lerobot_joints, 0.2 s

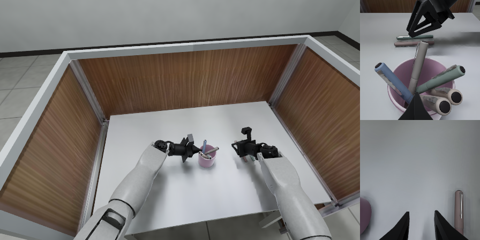R joints -11 -14 6 70 -8 -30 27, 685 -227 83, 67 40 -63, 38 -91 -18, 29. L joints 25 12 -31 -52 5 -10 58, 634 -31 106, 16 -92 -34, -99 -17 -1, 0. Torso joints -170. Base. Camera 158 61 879, 66 1 -75, 0 -100 -1
{"right_j1.pos": -10.9, "right_j2.pos": -14.1, "right_j3.pos": 5.9, "right_j4.pos": 69.9, "right_j5.pos": -7.7, "right_j6.pos": -30.1, "right_j7.pos": 27.1, "right_grip.pos": 32, "left_j1.pos": 25.0, "left_j2.pos": 11.8, "left_j3.pos": -30.9, "left_j4.pos": -52.1, "left_j5.pos": 4.6, "left_j6.pos": -10.3, "left_j7.pos": 58.4, "left_grip.pos": 0, "t1.pos": -170.0, "forward.pos": 0.0, "left.pos": 0.0, "turn_left.pos": 0.0}

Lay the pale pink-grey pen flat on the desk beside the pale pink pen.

{"right_j1.pos": -7.0, "right_j2.pos": -14.2, "right_j3.pos": 4.6, "right_j4.pos": 73.4, "right_j5.pos": -10.5, "right_j6.pos": -25.0, "right_j7.pos": 30.8, "right_grip.pos": 33, "left_j1.pos": 24.8, "left_j2.pos": 11.9, "left_j3.pos": -30.9, "left_j4.pos": -52.4, "left_j5.pos": 4.6, "left_j6.pos": -9.5, "left_j7.pos": 58.3, "left_grip.pos": 0, "t1.pos": -170.0, "forward.pos": 0.0, "left.pos": 0.0, "turn_left.pos": 0.0}
